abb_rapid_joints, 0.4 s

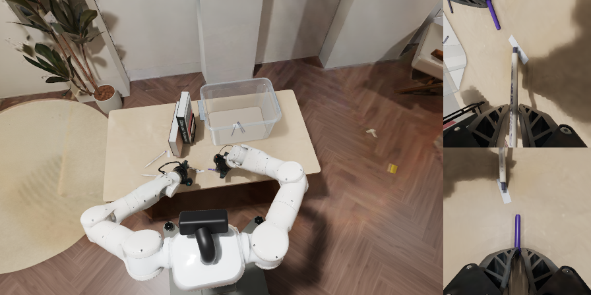R joints -10 -58 -26 -75 60 19 27, 473 -42 13, 12 48 -87, 97 -23 1, 9. L joints 43 -36 -9 -105 33 23 -29, 482 117 48, 65 -27 -71, -55 47 -68, 9. Camera -114 -45 1360, 47 -2 -88, -6 -100 0
T_ROB_R: MoveAbsJ [-10.1,-58.2,-26.5,-74.5,60.3,19.1,27.1], vmax, fine, tool0;
T_ROB_R: g_MoveTo 9.0;
T_ROB_L: MoveAbsJ [42.8,-36.5,-8.9,-105.0,33.3,23.3,-29.1], vmax, fine, tool0;
T_ROB_L: g_MoveTo 9.0;

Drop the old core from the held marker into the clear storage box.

T_ROB_R: MoveAbsJ [-10.1,-58.2,-26.5,-74.7,60.3,19.2,27.0], vmax, fine, tool0;
T_ROB_R: g_MoveTo 21.3;
T_ROB_L: MoveAbsJ [42.0,-37.0,-7.8,-105.7,35.5,25.4,-30.6], vmax, fine, tool0;
T_ROB_L: g_MoveTo 0.0;
